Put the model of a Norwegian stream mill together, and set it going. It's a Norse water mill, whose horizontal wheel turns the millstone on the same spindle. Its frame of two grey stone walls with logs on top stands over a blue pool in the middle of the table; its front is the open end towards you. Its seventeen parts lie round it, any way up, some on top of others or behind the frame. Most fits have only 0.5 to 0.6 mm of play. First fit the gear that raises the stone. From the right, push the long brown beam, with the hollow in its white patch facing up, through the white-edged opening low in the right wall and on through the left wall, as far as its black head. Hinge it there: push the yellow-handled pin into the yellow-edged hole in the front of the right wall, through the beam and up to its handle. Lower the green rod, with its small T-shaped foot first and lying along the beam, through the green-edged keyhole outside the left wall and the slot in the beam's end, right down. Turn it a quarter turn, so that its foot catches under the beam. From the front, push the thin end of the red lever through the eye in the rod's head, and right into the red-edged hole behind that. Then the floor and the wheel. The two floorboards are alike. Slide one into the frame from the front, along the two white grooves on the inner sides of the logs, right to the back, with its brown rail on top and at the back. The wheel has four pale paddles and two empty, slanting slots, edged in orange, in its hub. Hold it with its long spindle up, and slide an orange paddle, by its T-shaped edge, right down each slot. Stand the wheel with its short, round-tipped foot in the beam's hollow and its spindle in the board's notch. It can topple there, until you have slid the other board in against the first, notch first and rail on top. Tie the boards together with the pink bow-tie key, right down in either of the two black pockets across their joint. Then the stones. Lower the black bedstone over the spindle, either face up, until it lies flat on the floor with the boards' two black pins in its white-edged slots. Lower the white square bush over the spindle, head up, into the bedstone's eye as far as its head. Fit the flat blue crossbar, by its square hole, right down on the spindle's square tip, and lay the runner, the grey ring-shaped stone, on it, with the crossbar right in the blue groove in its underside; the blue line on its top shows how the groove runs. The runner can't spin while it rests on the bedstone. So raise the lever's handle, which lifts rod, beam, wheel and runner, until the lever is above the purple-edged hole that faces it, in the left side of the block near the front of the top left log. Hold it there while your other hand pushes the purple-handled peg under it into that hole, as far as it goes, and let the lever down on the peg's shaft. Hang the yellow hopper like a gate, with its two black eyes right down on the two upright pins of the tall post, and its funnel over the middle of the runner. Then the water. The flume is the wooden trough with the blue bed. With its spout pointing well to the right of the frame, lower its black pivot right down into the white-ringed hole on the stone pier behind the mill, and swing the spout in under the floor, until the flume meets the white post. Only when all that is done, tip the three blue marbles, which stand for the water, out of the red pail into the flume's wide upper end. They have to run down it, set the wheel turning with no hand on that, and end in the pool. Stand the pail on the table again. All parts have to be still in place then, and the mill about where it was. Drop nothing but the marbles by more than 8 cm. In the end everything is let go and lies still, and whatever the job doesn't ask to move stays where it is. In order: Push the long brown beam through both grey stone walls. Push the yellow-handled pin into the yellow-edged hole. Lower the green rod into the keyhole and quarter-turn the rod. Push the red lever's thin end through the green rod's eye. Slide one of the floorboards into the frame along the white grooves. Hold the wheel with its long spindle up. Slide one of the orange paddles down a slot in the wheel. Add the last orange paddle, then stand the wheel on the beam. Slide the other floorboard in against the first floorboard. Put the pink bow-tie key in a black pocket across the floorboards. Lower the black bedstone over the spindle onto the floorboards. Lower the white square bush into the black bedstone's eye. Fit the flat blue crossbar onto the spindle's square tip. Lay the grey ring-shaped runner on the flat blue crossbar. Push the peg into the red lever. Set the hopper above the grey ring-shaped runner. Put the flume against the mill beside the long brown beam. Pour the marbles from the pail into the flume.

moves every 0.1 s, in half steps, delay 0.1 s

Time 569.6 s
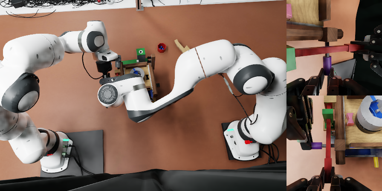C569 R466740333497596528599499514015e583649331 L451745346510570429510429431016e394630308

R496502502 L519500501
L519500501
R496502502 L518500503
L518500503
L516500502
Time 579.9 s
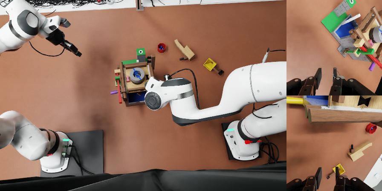C569 R537738354535579551472456586031e616624302 L411726393552584484567449446027e366623293

R492490494496494499500
R490490493496496502500
R490488493496496502500
R492490494
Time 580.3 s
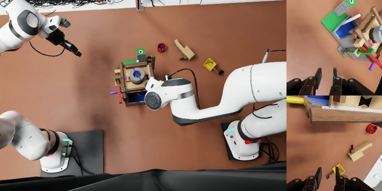C569 R537738354534579551471457586031e616624301 L411726393552584484567449446027e366623293

R493492495
R495496497
hold
hold
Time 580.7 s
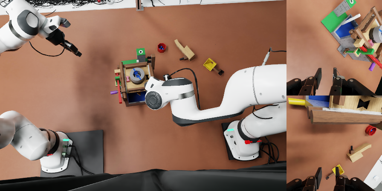C569 R537736353533579551471457586031e617623299 L411726393552584484567449446027e366623293

hold
R520510509495490487500
R542518520490478476500
R561526531487470466500
R572528536486466461500
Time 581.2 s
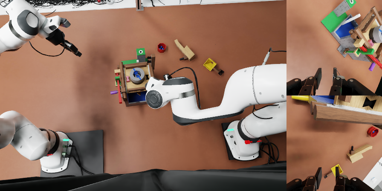C569 R539738354535579550463463585031e617623300 L411726393552584484567449446027e366623293

R574528540486464461500
R573526542486462461500
R572526544486462461500
R571526545486462461500
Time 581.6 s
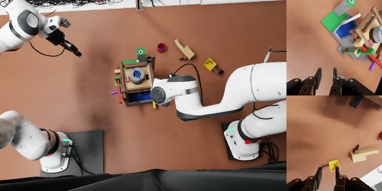C569 R550742359543576548443481580031e618623300 L411727393552584484567449446027e366623293

R569528544485462462500
R568530546483464461500
R568532546480464462500
R565534546479464461500
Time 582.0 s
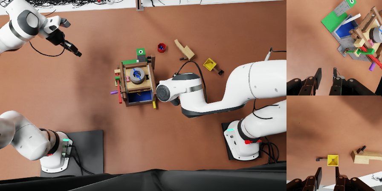C569 R561746365549572549428502569031e618623301 L411727393552584484567449446027e366623293

R564540545476466461500
R562544544473466462500
R560546543473468462500
R559548544470468462500
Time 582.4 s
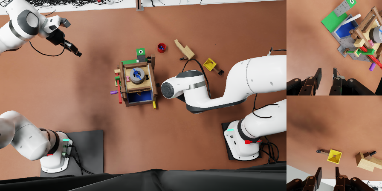C569 R572750372555568549420525555031e618624305 L411727393551584484567449446027e366623293

R558550543470468462500
R558550543469470461500
R558550543468470463500
R558550543468470463500
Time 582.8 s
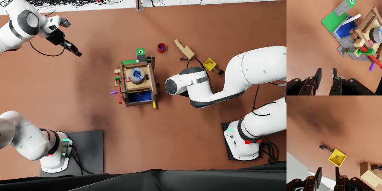C569 R581756378560564548420547537031e617625312 L411727393551584484567449446027e366623293

R557550545466472461500
R557550545467472460500
R554552545467474460500
R551552549464474460500
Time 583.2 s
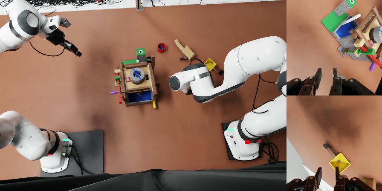C569 R591762384565561546426566516031e616627322 L411727393551584484567449446027e366623293

R546554549463476462500
R542556554463476462500
R526544540475482473500
R520544538477484474500
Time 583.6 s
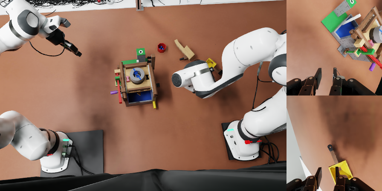C569 R599769390570558543438579494031e615631332 L411727393551584484567449446027e366623293

R515542535477484477500
R513540536477484477500
R510532531484490481500
R509530529487490484500
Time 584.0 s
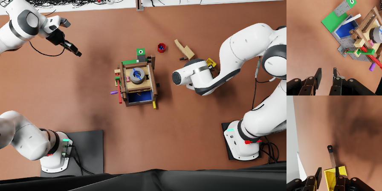C569 R603774394572556541447583480031e614635340 L411727393551584484567449446027e366623293

R507526525489490485500
R508524523489490485500
R508522523490492486500
R508522523492492487500
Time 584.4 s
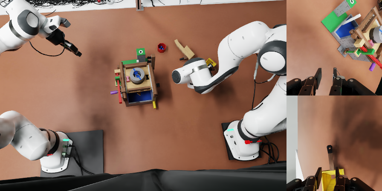C569 R604777396574555539452584473031e614638345 L411727393551584484567449446027e366623293

R507522522492492487500
R507522522492492487500
R505518518494494488500
R503514517497496490500
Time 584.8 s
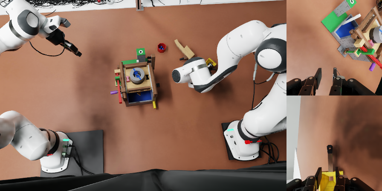C569 R606779397575554538456584467031e614640347 L411727393551584484567449446027e366623293

R500510514500496493500
R499508512502496494500
R499506512502496494500
R499506512502496494500
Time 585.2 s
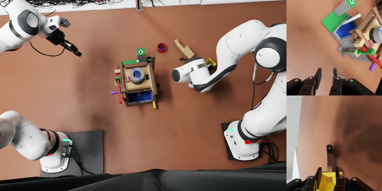C569 R606779398575554538458584466031e614641349 L411727393551584484567449446027e366623293

R497508508502498494500
R497508505
R494504501
R494502498
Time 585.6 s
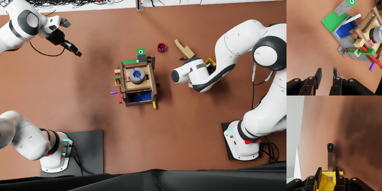C569 R607780399577551539461585465031e613642351 L411727393551584484567449446027e366623293

R497498498
R498496499
R501496498
R501496498
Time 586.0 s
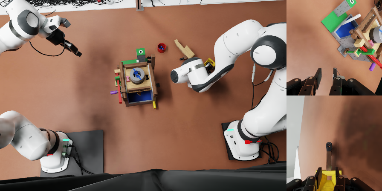C569 R606781399577551539461585465031e613643351 L411727393551584484567449446027e366623293

R501496498
R501496498
R501496498
R501496498
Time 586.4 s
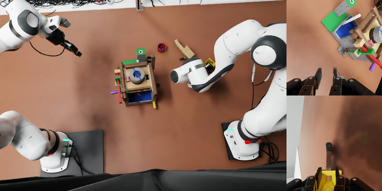C569 R606781399577551539460585466031e613643351 L411727393551584484567449446027e366623293

R501496498
R504500501504502498500
R509502504507508493500
R515508506507506493500
R517518510503506495500
R521526512
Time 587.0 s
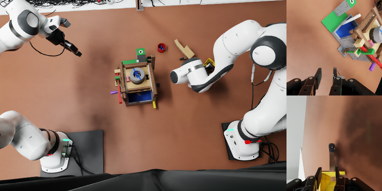C569 R607780399578548540462587470031e612644352 L411727393551584484567449446027e366623293

R523528516
R515524513
R514524512
R512526511
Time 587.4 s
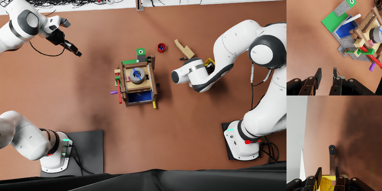C569 R610781401579546539463588471031e612645353 L411727393551584484567449446027e366623293

R512524511
R512526511
R512526511
R513526509
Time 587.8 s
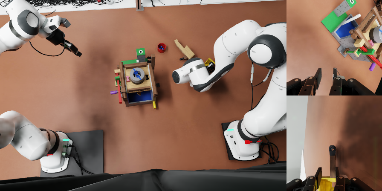C569 R612782402580546539464589471031e612646354 L411727393551584484567449446027e366623293

R513528509
R510526507
R505526506
R504524505497502505500
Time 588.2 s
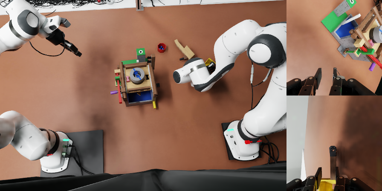C569 R613782402580545540464589471031e613646354 L411727393551584484567449446027e366623293

R502524504497502505500
R502522504497502505500
R502522504497502505500
R501522506497502505500
R500518503
R499510502
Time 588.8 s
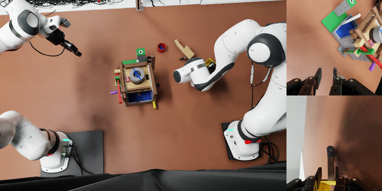C569 R614784403580546539463588471031e613647355 L411727393551584484567449446027e366623293

R497504500
hold
hold
hold
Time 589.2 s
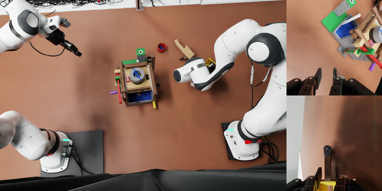C569 R614786403580547538462588471031e613648356 L411727393551584484567449446027e366623293

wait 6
R498496499500498500470
R498496499500498500470
R500496500500498500474
R501496498500498500484
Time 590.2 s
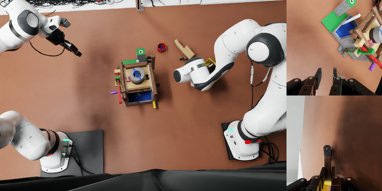C569 R614785403580547538462588471014e613648356 L411727393551584484567449446027e366623293

R500500497500498500489
R501500498500498500489
R501500498500500500489
hold
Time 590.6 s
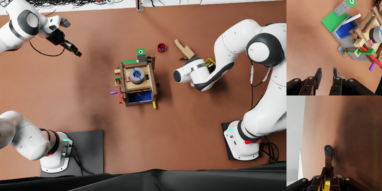C569 R614785403579547539462588471012e613647356 L411727393551584484567449446027e366623293

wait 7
R501480498
R501460498
R504438498507504505490
R507422497514510508490
R512414496524516515490
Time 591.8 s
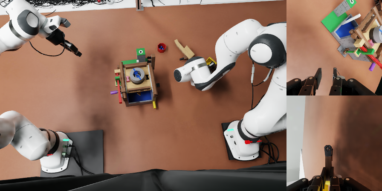C569 R613781403579547539461588473012e614644353 L411727393551584484567449446027e366623293

R516414494533522519490
R517416490539524520490
R516420487543526523490
R507422483544528524490
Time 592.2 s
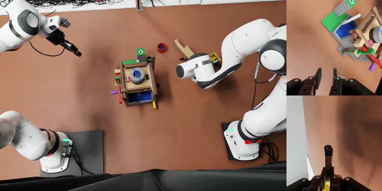C569 R614770404578548539451587491012e616636343 L411727393551584484567449446027e366623293

R499422480544530524490
R488424479543530526490
R481428479542530524490
R473432476542530524490
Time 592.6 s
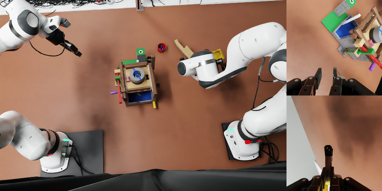C569 R613760402578549539441579517012e618630332 L411727393551584484567449446027e366623293

R468436475543532523490
R460440474543532523490
R457442474543532523490
R452444474543534523490
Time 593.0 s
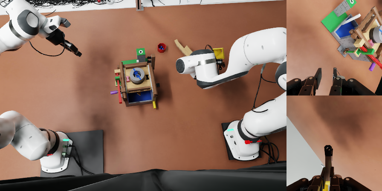C569 R608752398576552538436564541012e619626323 L411727393551584484567449446027e366623293

R451442475543534523490
R448444476542536520490
R447444475541536519490
R445448474541538519490
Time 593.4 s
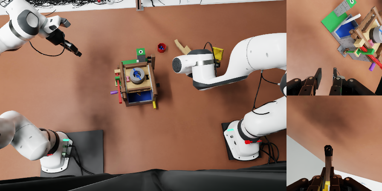C569 R601746395575555538436544563012e619625317 L411727393551584484567449446027e366623293

R442450474539538520490
R442452474539538520490
R442454474539538520490
R441456473537540521490
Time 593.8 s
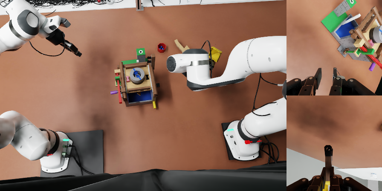C569 R592741392573557537443521579012e618624314 L411727393551584484567449446027e366623293

R441456473537540521490
R438458473537540521490
R438460473537540521490
R436462472534540521490
